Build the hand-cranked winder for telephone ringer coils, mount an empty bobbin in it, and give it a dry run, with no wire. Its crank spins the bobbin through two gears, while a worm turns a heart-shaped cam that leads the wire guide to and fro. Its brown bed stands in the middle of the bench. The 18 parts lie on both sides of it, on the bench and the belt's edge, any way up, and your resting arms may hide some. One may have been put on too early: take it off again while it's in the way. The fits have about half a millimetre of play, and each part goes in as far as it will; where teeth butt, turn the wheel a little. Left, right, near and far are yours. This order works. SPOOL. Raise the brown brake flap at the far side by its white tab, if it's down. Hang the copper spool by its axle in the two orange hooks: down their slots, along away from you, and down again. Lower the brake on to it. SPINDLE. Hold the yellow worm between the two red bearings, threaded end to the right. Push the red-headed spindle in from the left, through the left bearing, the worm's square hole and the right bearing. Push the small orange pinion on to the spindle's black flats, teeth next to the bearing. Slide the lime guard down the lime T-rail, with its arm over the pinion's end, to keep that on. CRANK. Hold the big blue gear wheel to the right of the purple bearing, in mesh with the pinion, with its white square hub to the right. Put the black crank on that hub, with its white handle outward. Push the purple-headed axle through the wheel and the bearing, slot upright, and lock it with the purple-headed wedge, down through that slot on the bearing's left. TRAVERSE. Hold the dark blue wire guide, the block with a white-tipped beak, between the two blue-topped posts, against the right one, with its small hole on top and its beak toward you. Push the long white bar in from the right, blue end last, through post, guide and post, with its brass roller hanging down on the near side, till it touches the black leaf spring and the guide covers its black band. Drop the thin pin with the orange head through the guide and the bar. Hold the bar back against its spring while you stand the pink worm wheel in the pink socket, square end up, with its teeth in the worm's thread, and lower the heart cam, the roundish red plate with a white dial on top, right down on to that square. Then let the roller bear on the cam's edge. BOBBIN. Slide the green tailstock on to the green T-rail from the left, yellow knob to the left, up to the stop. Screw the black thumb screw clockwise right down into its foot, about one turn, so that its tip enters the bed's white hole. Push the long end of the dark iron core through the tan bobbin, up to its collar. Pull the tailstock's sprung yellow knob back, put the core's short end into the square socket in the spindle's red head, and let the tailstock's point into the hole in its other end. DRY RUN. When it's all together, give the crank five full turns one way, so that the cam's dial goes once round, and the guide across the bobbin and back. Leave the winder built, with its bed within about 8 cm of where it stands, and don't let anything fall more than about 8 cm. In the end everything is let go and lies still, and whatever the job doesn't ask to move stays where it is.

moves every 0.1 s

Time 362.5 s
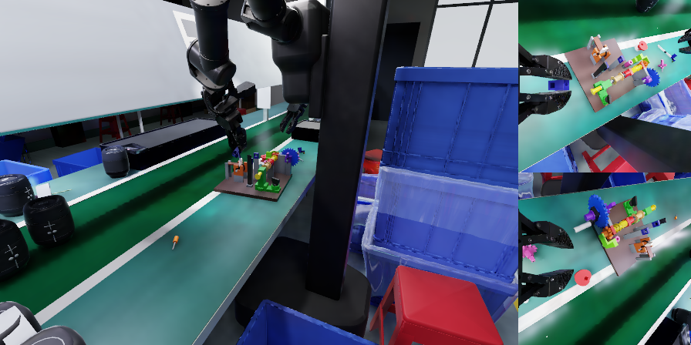C523 R531590606455582463436499577039e593460638 L481575487524585547572516433020e481457402

L512499563522488481490
L514500562522488481490
L515502562521488480490
L516508560520488480490
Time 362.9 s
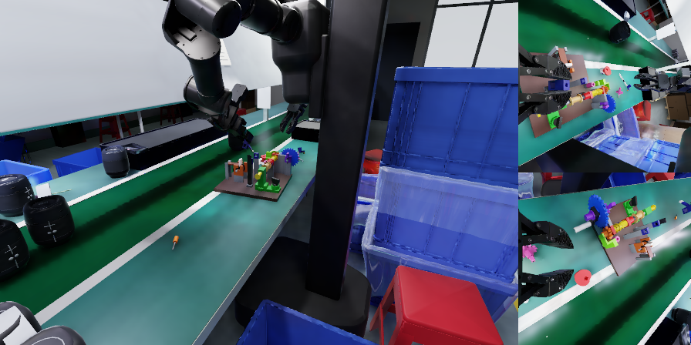C523 R531590606455582463436499577039e593460638 L487575514533557575587512452020e475481404

L515512558520489480490
L513521546516491484490
L510529535512493488490
L507532522507495492490
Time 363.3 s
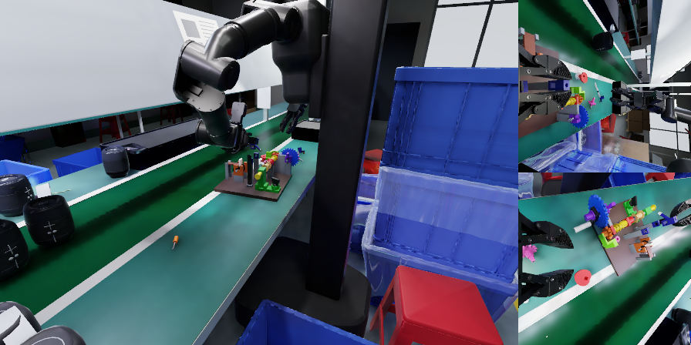C523 R531590606455582463436499577039e593460638 L492583532533531589594502465020e473507413

L504532514504497495490
L501523508503498497490
L500515505
L499507502
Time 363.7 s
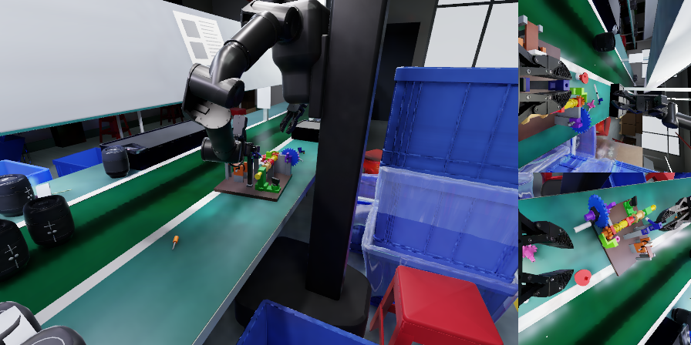C523 R531590606455582463436499577039e593460638 L493591535531527591595500467020e475517418

L499502502
hold
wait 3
L500501502
L501504503499500501490
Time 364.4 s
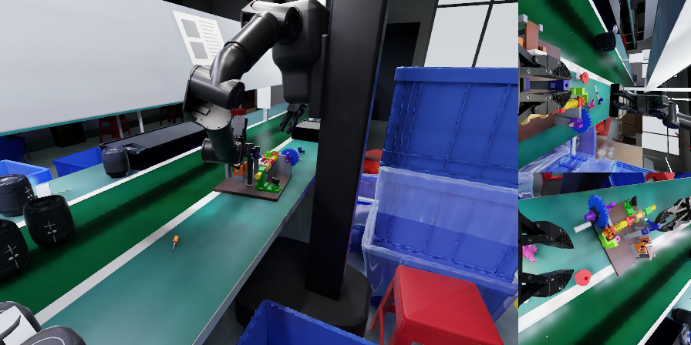C523 R531590606455582463436499577039e593460638 L493592535532527591595500467020e475518419

L502507504
L501508505
L501506504
L501503503
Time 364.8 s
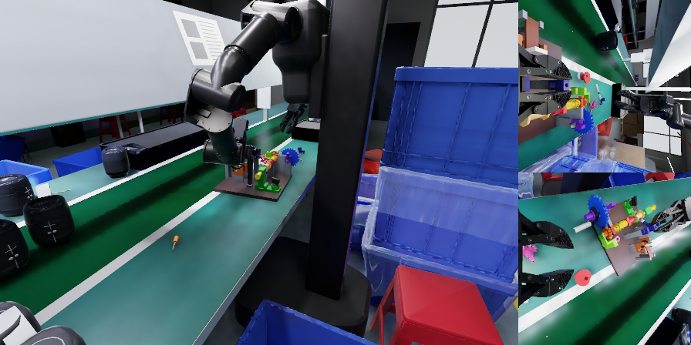C523 R531590606455582463436499577039e593460638 L494594537532527591594500467020e475519420

L500501502
hold
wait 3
R503503503499504501500
R506507505498507502500
